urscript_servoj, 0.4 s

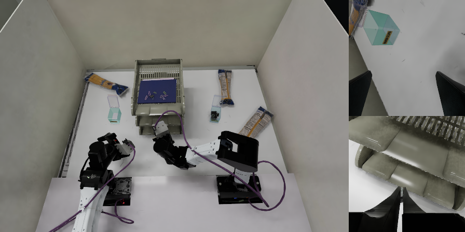R joints 74 103 46 31 50 14, 234 63 107, 89 35 -28, 39 -92 10, 3. L joints -6 0 5 -32 8 62, 208 294 89, 86 -22 -46, -51 -42 -75, 85. Camera -169 -6 968, 50 0 -86, -2 -100 -1
servoj([1.2912, 1.7980, 0.7990, 0.5371, 0.8688, 0.2526]) # right
rq_move(247) # right
servoj([-0.0962, 0.0077, 0.0925, -0.5521, 0.1427, 1.0907]) # left
rq_move(0) # left

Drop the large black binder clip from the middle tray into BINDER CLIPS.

servoj([1.2841, 1.7964, 0.8049, 0.6206, 0.8830, 0.2581]) # right
rq_move(255) # right
